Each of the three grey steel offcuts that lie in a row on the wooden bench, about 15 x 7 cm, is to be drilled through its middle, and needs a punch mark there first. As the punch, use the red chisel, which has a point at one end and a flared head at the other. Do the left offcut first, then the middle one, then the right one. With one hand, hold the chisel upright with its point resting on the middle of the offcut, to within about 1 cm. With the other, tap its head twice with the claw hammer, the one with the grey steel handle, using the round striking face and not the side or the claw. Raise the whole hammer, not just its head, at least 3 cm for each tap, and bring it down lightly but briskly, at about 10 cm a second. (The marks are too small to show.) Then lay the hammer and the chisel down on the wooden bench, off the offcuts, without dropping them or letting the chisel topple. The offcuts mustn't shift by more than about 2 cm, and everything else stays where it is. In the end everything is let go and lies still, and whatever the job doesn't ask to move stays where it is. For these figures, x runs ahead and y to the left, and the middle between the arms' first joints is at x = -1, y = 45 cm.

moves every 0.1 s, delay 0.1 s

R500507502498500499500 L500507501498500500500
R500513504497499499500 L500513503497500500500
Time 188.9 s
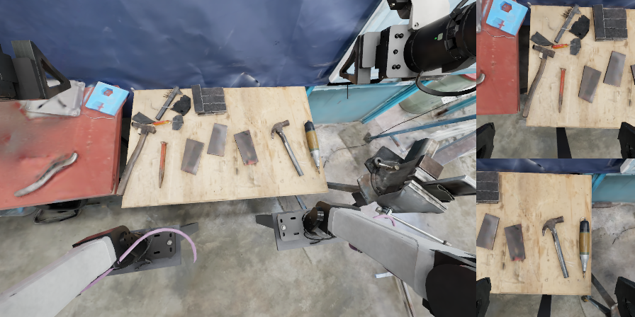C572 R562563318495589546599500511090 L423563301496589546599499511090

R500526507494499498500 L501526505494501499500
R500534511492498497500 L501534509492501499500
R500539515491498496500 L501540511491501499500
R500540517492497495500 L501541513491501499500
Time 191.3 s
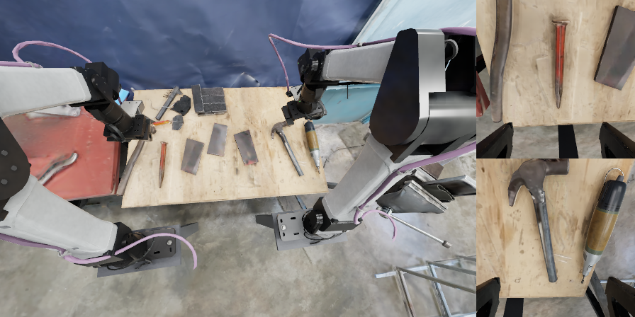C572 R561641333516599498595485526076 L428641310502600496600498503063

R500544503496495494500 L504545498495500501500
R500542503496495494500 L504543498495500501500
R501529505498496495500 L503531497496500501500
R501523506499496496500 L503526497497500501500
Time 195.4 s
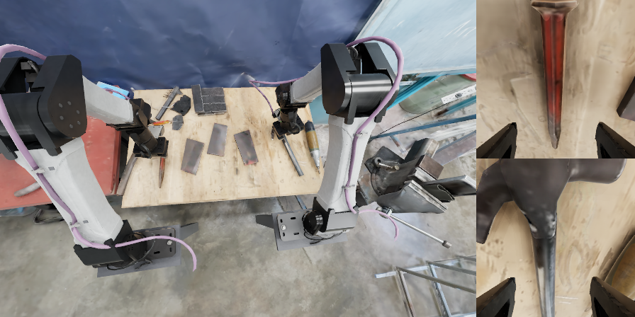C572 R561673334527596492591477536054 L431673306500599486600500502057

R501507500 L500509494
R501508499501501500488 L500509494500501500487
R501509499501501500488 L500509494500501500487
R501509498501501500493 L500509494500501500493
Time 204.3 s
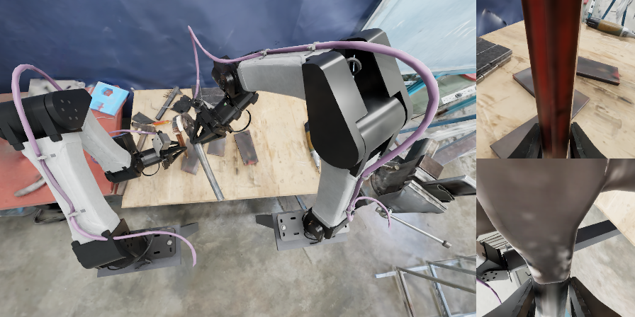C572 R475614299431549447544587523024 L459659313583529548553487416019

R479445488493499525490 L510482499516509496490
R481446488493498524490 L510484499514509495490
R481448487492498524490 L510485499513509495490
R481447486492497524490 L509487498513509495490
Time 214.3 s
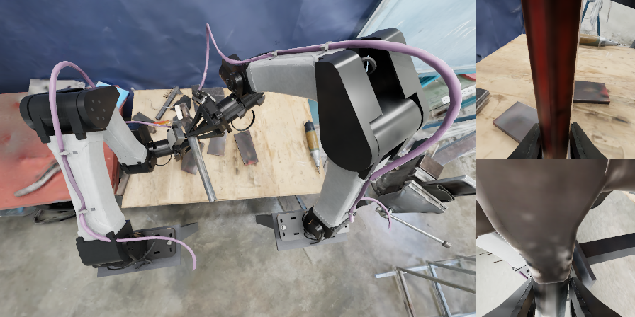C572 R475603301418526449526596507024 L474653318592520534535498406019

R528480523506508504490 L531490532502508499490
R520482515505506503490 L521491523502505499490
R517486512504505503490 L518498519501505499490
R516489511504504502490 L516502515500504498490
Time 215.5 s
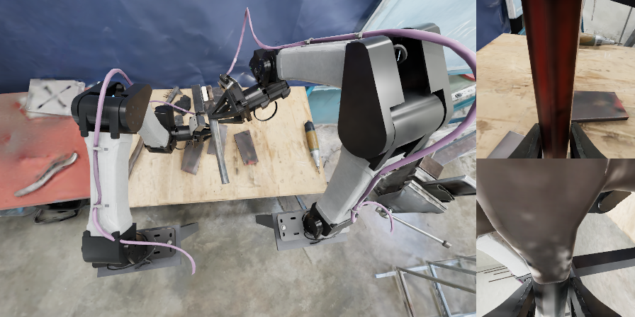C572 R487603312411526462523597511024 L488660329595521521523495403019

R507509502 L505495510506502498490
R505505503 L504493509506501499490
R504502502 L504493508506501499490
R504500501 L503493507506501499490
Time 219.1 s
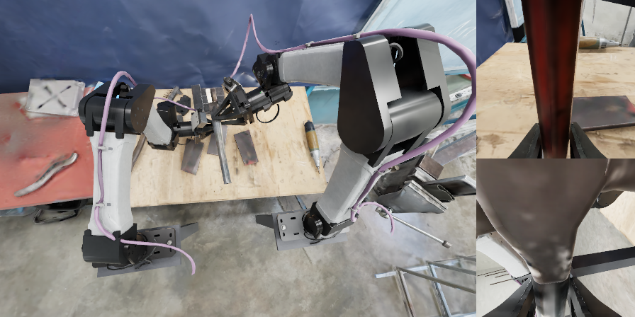C572 R489606313411526463524597509024 L490659334596518521521501402019

L500507497
L500505498
L500502499
hold
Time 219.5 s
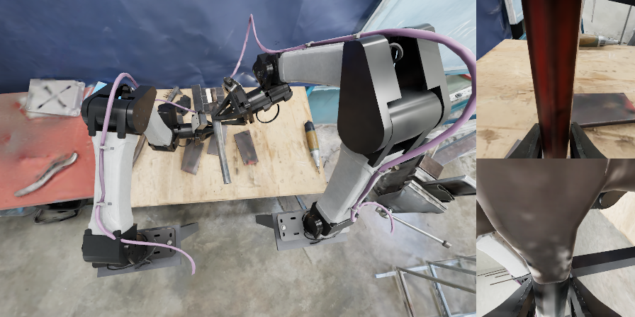C572 R489606313411526463524597509024 L490661333596519520521500402019

hold
L500501500
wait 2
L500502500
hold
L500502500
L500500500
hold
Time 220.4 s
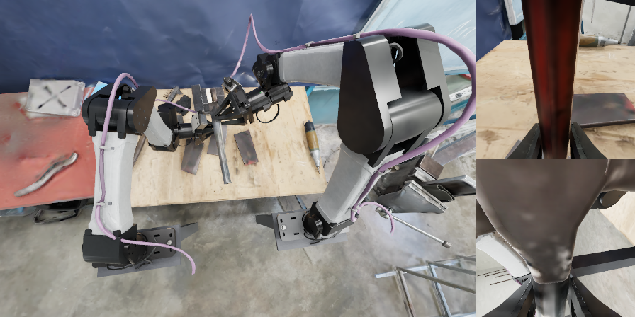C572 R489606313411526463524597509024 L490661333596518520521500402019

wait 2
R500510501
R500521503 L500501499
R500530502
R499533502
R499531501
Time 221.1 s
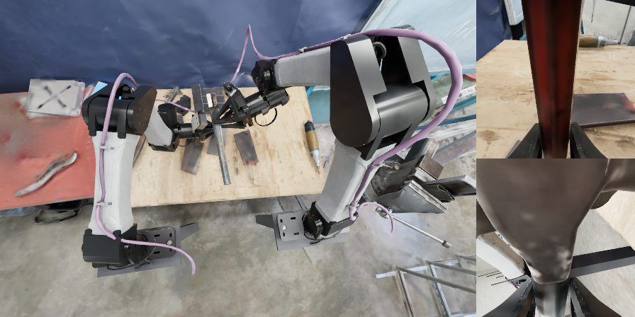C572 R489612313411526462525597506024 L490661333596518520521500402019

R499529503504500502490
R499529503504500502490
R499530503503500501490
R500509501
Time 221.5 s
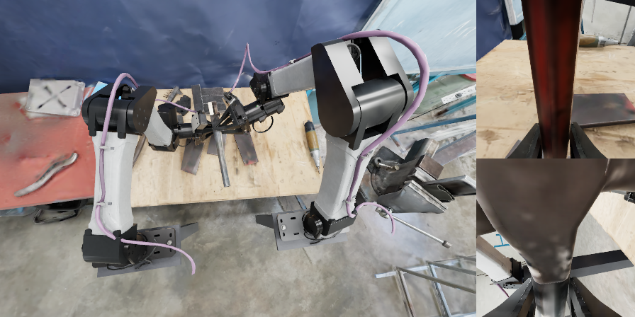C572 R489621314410523463522597509024 L490661333596518520521500402019

R502494499500500496490
R503480497499500494490
R503466497499500494490
R503454498500500494490
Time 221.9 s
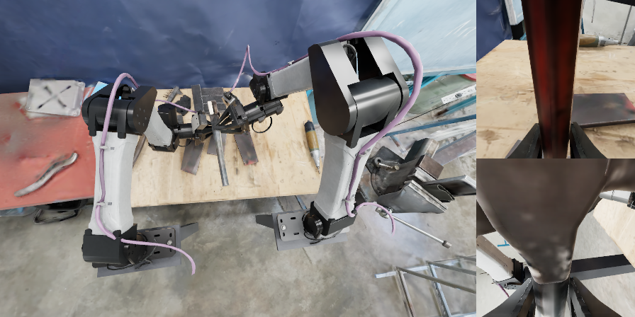C572 R488620314409521463520598507024 L490661333596518521521500402019

R502446500502499496490
R501467503504499497490
R501493503504499497490
R502515500504499497490
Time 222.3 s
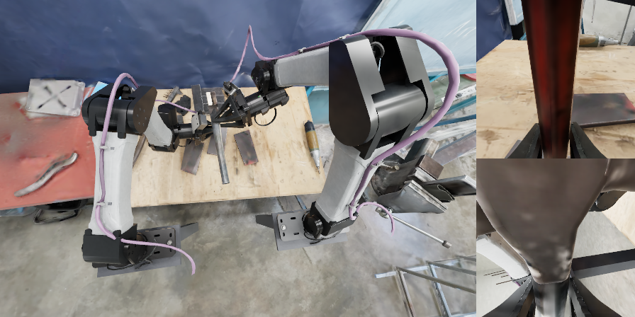C572 R489610314410522463521598506024 L490661333596518521521500402019

R502526499503499497490
R502535499503499497490
R502539500503499497490
R501538501504499498490
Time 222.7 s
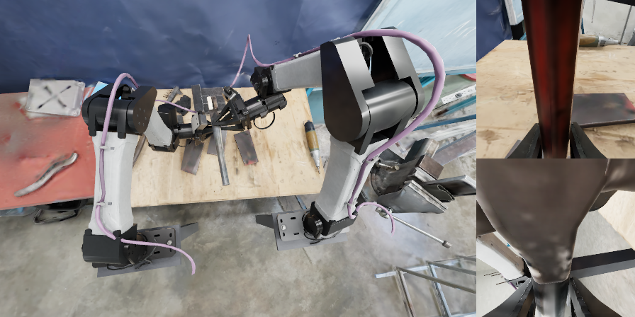C572 R489616313410522463522597504024 L490661333596518521521500402019

R501536502506499498490
R501512502506499498490
R502495499502500495490
R503480497500500493490
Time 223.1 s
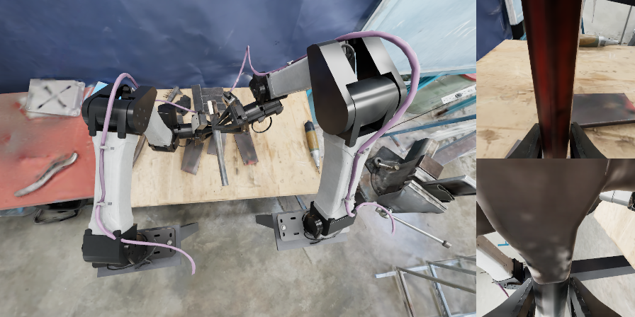C572 R488621314409520463518598509024 L490661333596518521521500402019

R503467497500500493490
R503455498501500494490
R502447500502500496490
R502448501503499497490 L500488500
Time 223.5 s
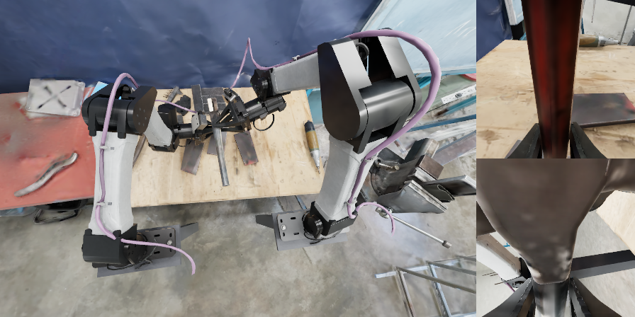C572 R489614313410522463521598506024 L490661332596518521521500402019

R501451502504499497490 L500476500
R509460498504501497490 L508467498500501500490
R516466494504503497490 L517458501503503499490
R526474490504506497490 L530459503507505498490
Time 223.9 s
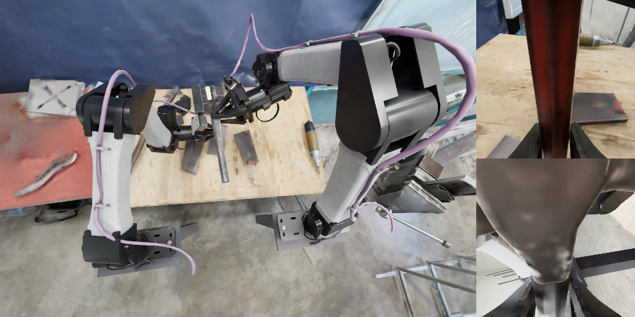C572 R489603313410522463522598505024 L490659329596521519521494402019

R533483487504508497490 L537464502508506498490
R536491485503509497490 L540472500508506498490
R536494485504509497490 L539476500509506497490
R535496486505508497490 L538478502510505497490
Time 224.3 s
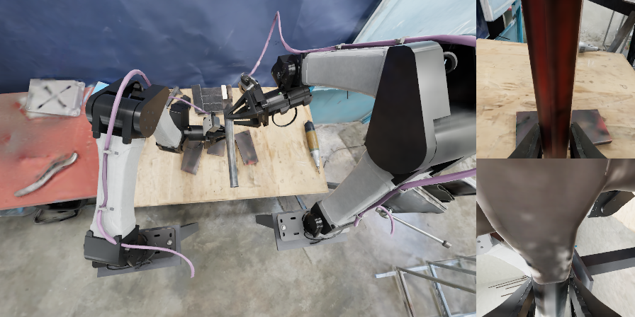C572 R499599310406522472522597501024 L502656324597523511513491401019

R533497486506508497490 L537479505511504496490
R523497489506504497490 L526480510511502496490
R520501488505503497490 L523485512511502496490
R517504489505502496490 L520491511510501496490
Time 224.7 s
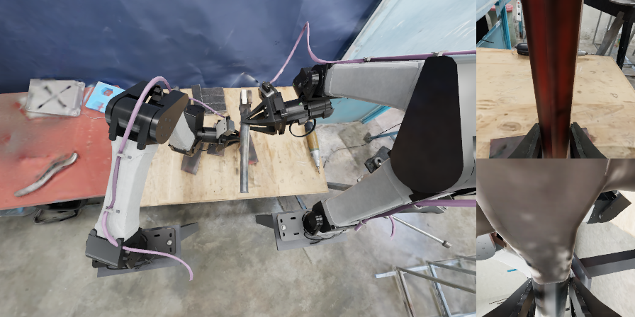C572 R508599308404522482522598500024 L513655320597523504506492400019

R518506487504502496490 L519495510509501496490
R516504489503502496490 L516495509508501496490
R511505491503500496490 L513495507508501495490
R507506491503499496490 L509494510509500495490
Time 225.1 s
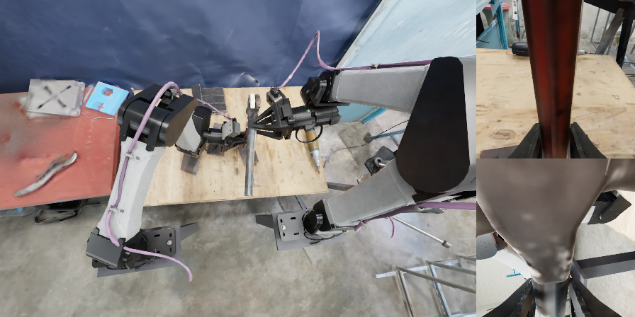C572 R513601306403521487522598500024 L518657320597523502504492400019

R505508491502498496490 L506494513510500495490
R506509492502499496490 L506493513510500495490
R506510494502499496490 L507492513510500495490
R506512494501499495490 L507492511510500495490
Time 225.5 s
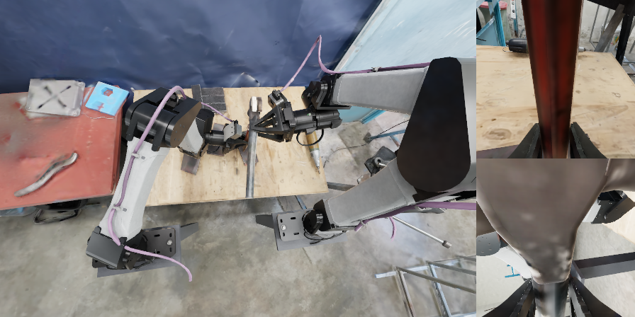C572 R514602305403521488521598502024 L519661320597523502504492400019

R505512495501499495490 L506493510509500495490
R504511495500498495490 L505493509508500496490
R504509495500498495490 L504493509507499496490
R503508495499498496490 L503493508507499497490
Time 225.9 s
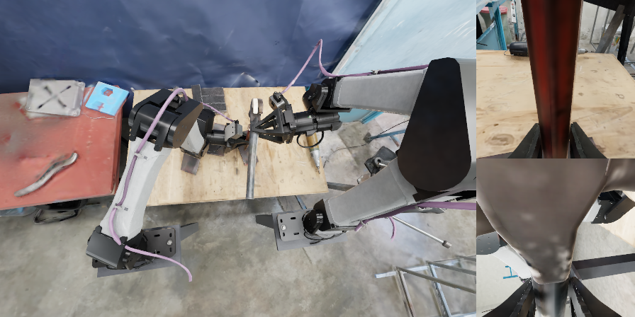C572 R514603305403521489521598503024 L520661320598522502503494400019

R503507495499498496490 L503493508507499497490
R503507495499498496490 L503493508507499497490
R503507495499499496490 L503493508506499497490
R503505496498499496490 L502493508506499497490
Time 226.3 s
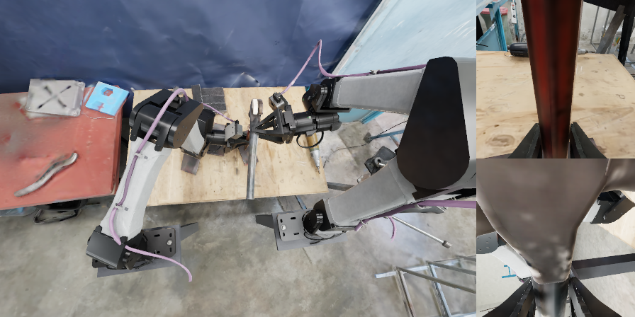C572 R515604305403522488522598504024 L520661321598521502503495400019

R502504496498499497490 L502493507505499498490
R501502497 L501493505504500498490
R501500498 L501494504503500499490
L500494503
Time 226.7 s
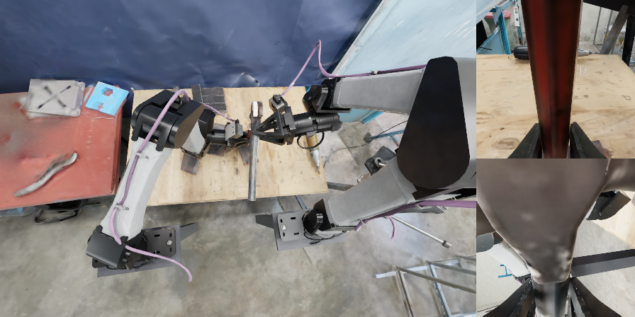C572 R515605304404525487525597503024 L521660322598520504504498400019

L500496501
L500496501
L500496501
L500497501
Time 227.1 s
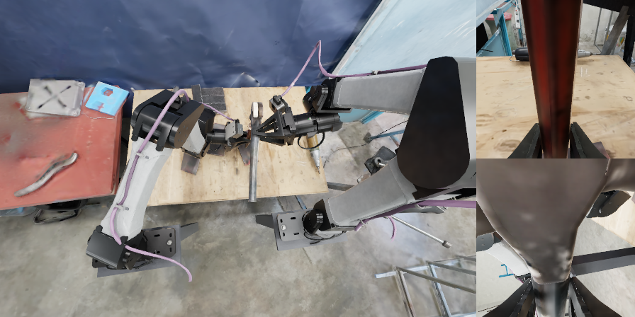C572 R515605303404525487525597503024 L521660322598519504504499400019

L500497501
L500497501
L500497500
L500497500
L500497500
L500497500
L501497500
L501497500
L500497500
L500497501
L500497500
L501498500
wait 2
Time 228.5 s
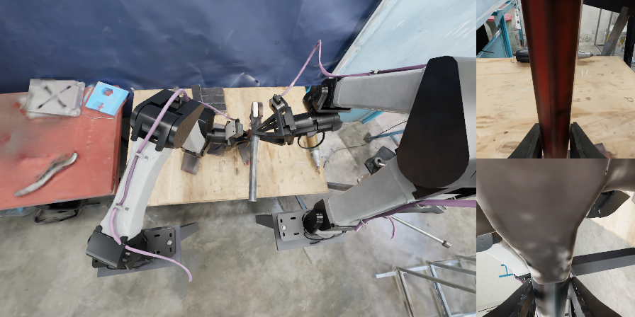C572 R515605304404525487525597503024 L521659322598519504504500400019

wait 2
L501502500
L501503500
L501504501
L501505501
L501506501
L501507501
L501507501
L501508500
L500508500
L500509499
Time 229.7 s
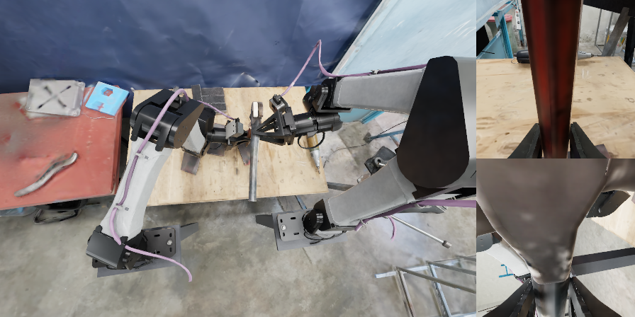C572 R515605304404525487525597503024 L521659323598519504504500400019

L500509499
L500509499
L500509499
L499511497
L499511495
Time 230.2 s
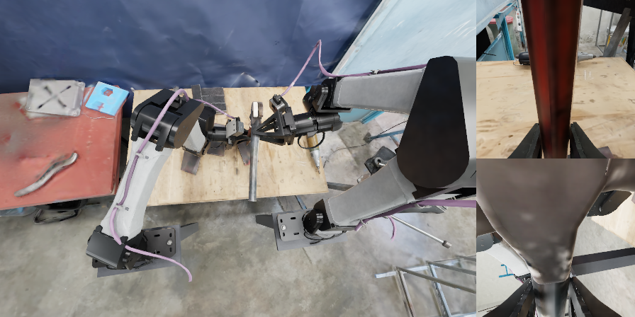C572 R515605304404525487525597503024 L521659324598519504504501400019

L499508496
L500503498
L500503499
L500500500
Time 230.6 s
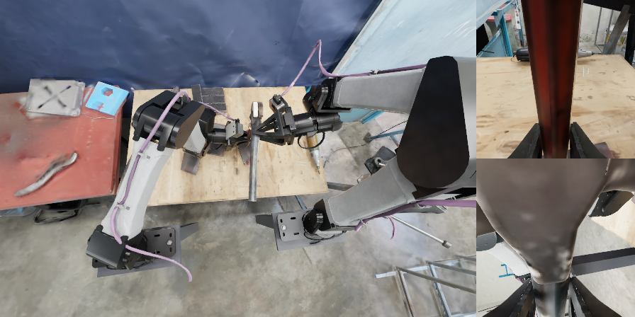C572 R515605304404525487525597503024 L521661323598519504504501400019

L500500500500500500490
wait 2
R500511501 L500500499
R500521502 L500501499
R500530502
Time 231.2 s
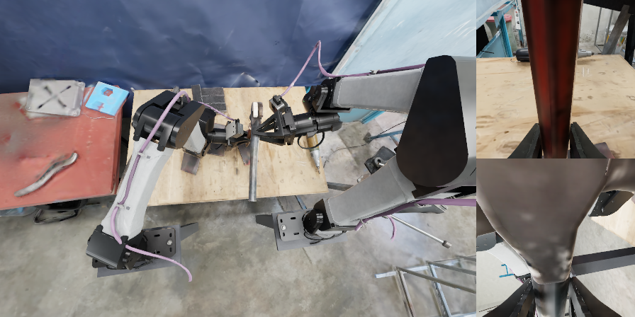C572 R515606304404525487525597502024 L521661323598519504504501400019

R500533501
R500534499
R499535497
R499536497
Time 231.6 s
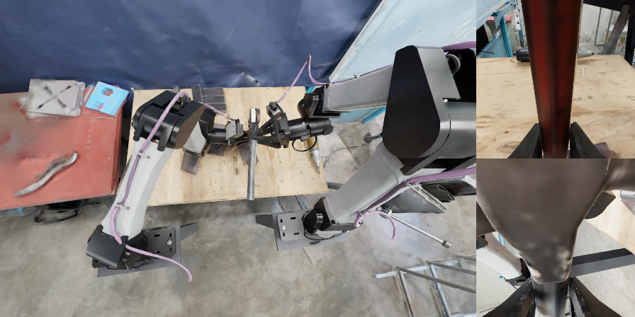C572 R515616305404525486525597501024 L521661323598519504504501400019

R500535497
R500511497
R501492494
R502478491498499495490
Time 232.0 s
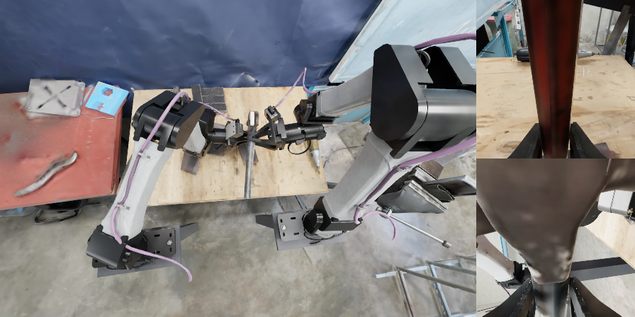C572 R515621306403521489521598504024 L521661323598519504504500400019

R501465491498499495490
R501456493498499496490
R501456494497499497490
R501481494496499497490
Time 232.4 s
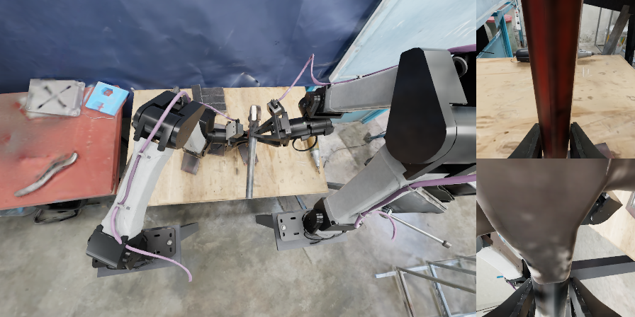C572 R515611306403523489522597506023 L521661323598519504504501400019

R501506492496499497490
R501525492496499497490
R501535492497499497490
R501541493498499497490
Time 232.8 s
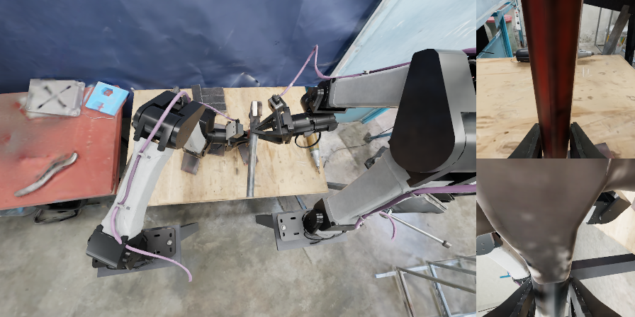C572 R515609306403522488522597503024 L521661323598519504504501400019

R501540494500499497490
R501539495502499497490
R501539495502499497490
R501514495502499497490
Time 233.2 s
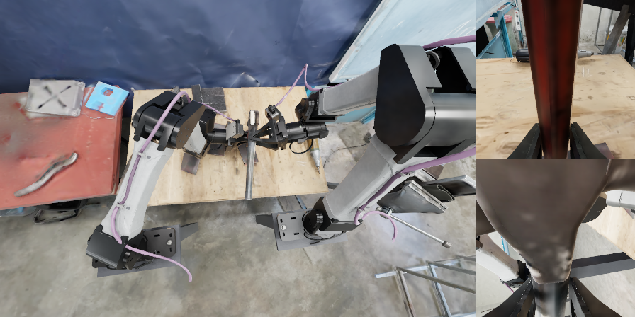C572 R515620306403522488522598502024 L521661323598519504504501400019

R501490494500499496490
R502479492498499494490
R502465492498499495490
R501456493498499496490
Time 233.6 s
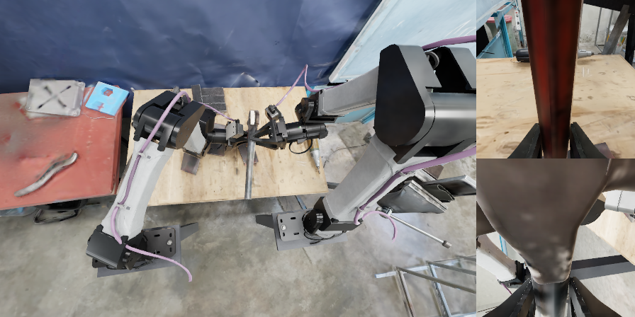C572 R515618306403522488522597504024 L521661323598519504504501400019

R501457493497499497490
R501460493497499497490 L499489499
R501463492496499497490 L500478499
R504470495499498494490 L497469505493499502490
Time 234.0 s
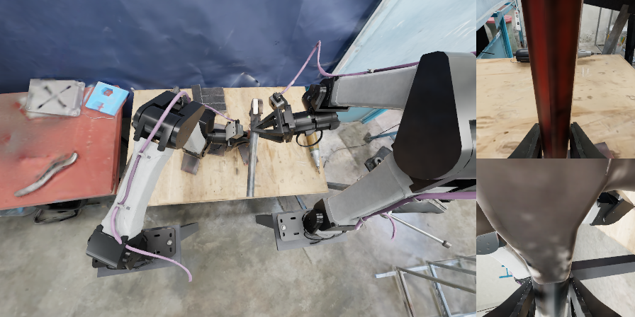C572 R515604306403523489522597505024 L521661322598519504504501400019

R506475500503498492490 L496460514488498503490
R510484504507497488490 L494456523484497503490
R513491505509496485490 L491456526482497503490
R515501505509495482490 L484462524479495504490
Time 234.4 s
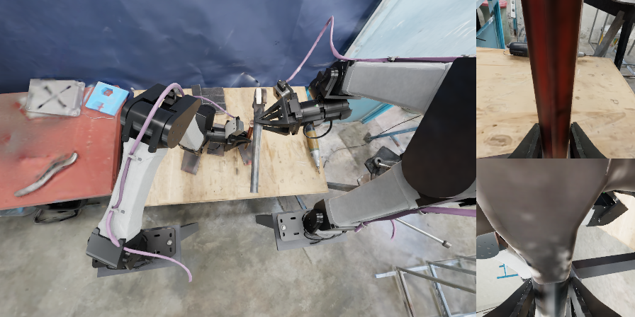C572 R516597308404527489526596507024 L520656321597525502505487401019

R516509505509494480490 L480468521477495504490
R518518506507494478490 L478470517476494505490
R520524507506494477490 L477469515477494505490
R522533510504495476490 L474471513479493506490
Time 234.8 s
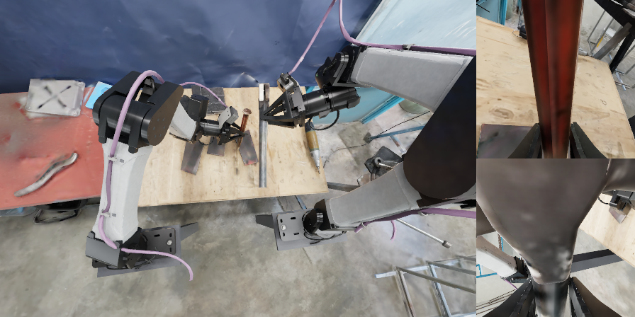C572 R520598311410542487540590515024 L512653325594533502515462409019

R523541511503495475490 L472474513481491507490
R525547512502496474490 L468480512482490509490
R526548514503496473490 L466486510483490510490
R527546516503497473490 L464491508484490512490
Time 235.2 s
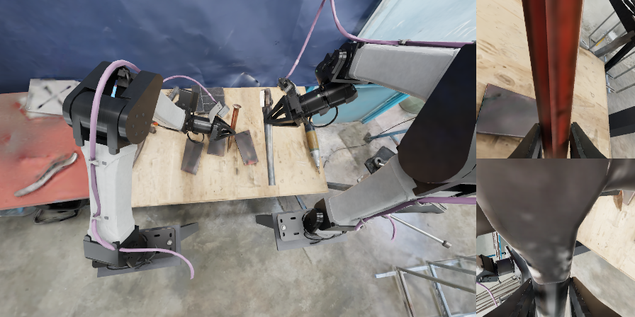C572 R525608314420558484555581518024 L503652325591542502528443422019

R529545518504498473490 L463494507485490513490
R529543518505498473490 L462494506486490514490
R529542517505498473490 L461494505486491514490
R529540517505498474490 L460494504487491514490
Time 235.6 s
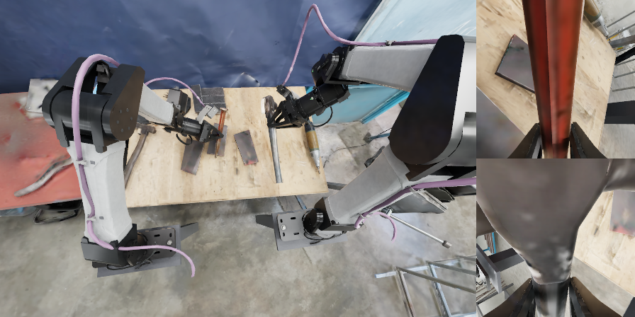C572 R531620317433572483569569521024 L491657323583556501545434440019

R530538518505498474490 L460494503487492514490
R531537519505498474490 L460494500487492514490
R531536519506497473490 L459493498487493514490
R531536519506497473490 L458493495487493515490
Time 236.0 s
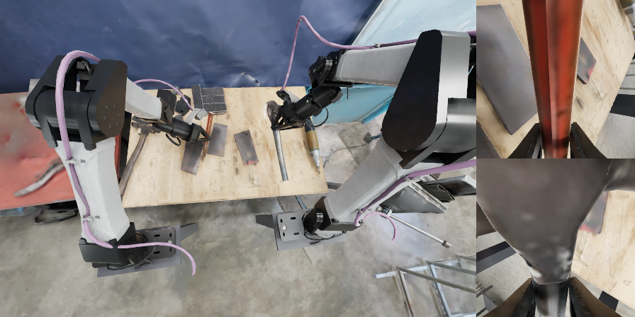C572 R537630321446583483579556523024 L479662322574568499560434455019

R531536518506497472490 L457493493486493516490
R532536519506497472490 L457492491486493517490
R533536520506497471490 L457491490487493517490
R534537521506498470490 L457490489488493518490
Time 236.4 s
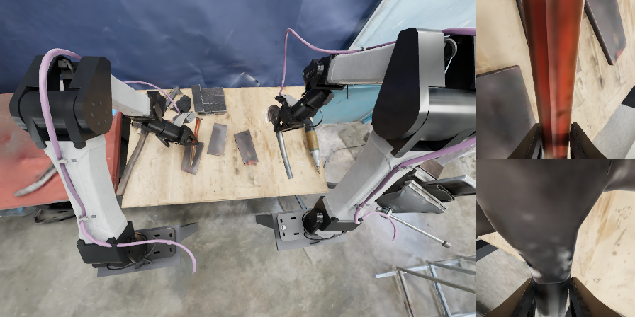C572 R542640323461590483586543527024 L466666318562578493573439469019

R535538521507498469490 L456490487488492519490
R536539520507498468490 L455490486489492521490
R537540520507499467490 L455492483489491522490
R538540520508499467490 L456497478490491524490
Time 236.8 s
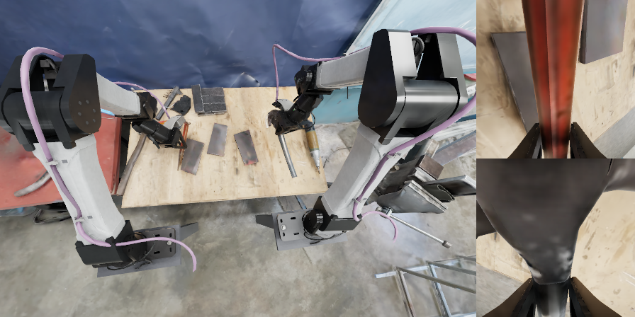C572 R546651326478596483591527530024 L454668315548587490585451480019

R539540521508499466490 L456500476491490525490
R540539522509499466490 L457504478493490526490
R540538522510499466490 L457507483496489527490
R539535521510499468490 L460510488499490526490
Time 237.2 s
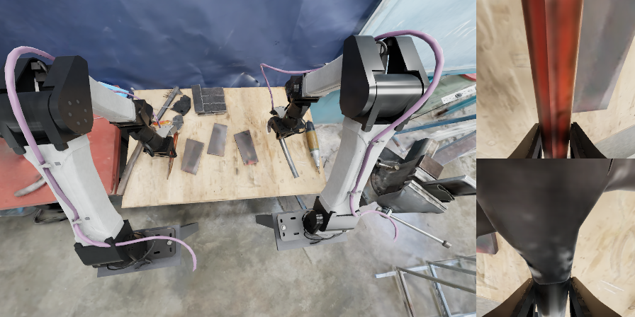C572 R551665327495598483594510533024 L444673306529594484595470490019

R537530520510499470490 L464511491500491524490
R534522519510499473490 L470508495500492520490
R532517519509499475490 L476509496500493516490
R530513517509500477490 L481511494499494512490
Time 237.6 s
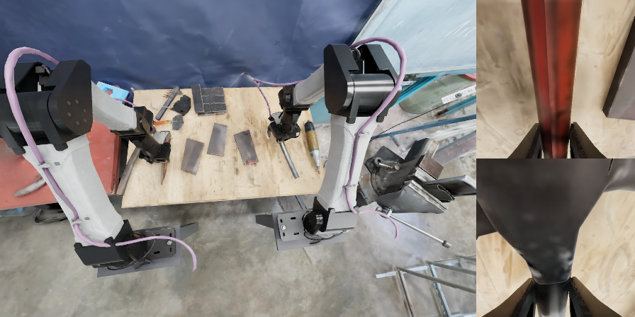C572 R555676329507599485594499535024 L436678303511599487599488496019

R528511515508500478490 L485513489497495510490
R527508512508500479490 L487512487495496508490
R526506511507500479490 L489509488496496508490
R526505510507500480490 L490506491496497507490
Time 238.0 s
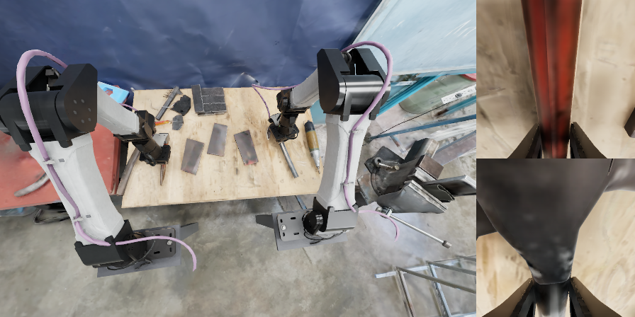C572 R556681330510599487594495535024 L434683303505599488600495498019

R526505510507500481490 L491506491496497506490
R525504510506500481490 L491506491496497505490
R525504509506500481490 L492506491496497505490
R525503509506500481490 L493503492496497504490
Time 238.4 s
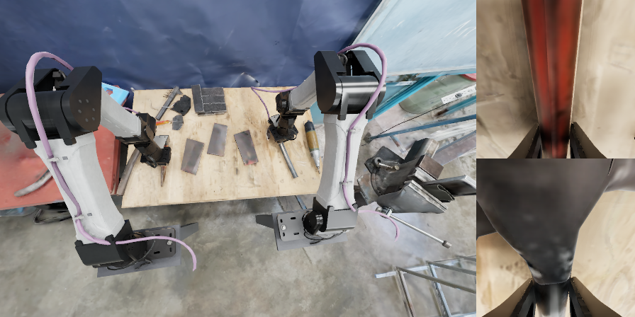C572 R556683331511599488593494535024 L433685302504599489600496500019

R525503507506500482490 L493500493496498504490
R525502507506500482490 L493500492496498504490
R525502507506500482490 L493500492496498504490
R525502506506500482490 L493500493496498504490
R525502507506500482490 L493500493496498504490
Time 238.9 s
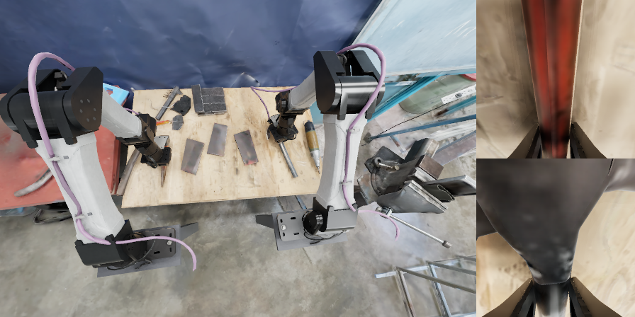C572 R556683331512599488593493535024 L433686302504599489600496500019

R524502506505500482490 L494500493496498504490
R524501504504500484490 L494500493496499504490
R522501504504500486490 L496499494497500503490
R521500503503500488490 L498499495
